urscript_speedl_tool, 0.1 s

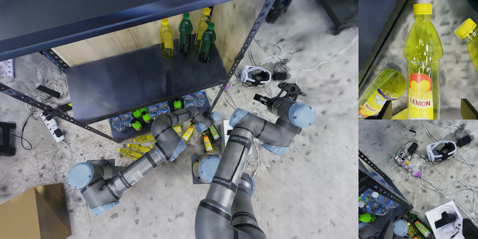R 413 836 317, 6 87 49, 92 14 -37, 87. L 137 1546 345, -39 92 -6, 79 30 -54, 87. Camera 1677, 0 97 26, 100 0 0

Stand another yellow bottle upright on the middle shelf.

speedl(in_tool([0.000, 0.000, 0.000, 0.00, 0.00, 0.00]), a=5) # right
rq_move(1) # right
speedl(in_tool([0.004, 0.000, 0.077, 0.00, 0.00, 0.00]), a=5) # left
rq_move(0) # left
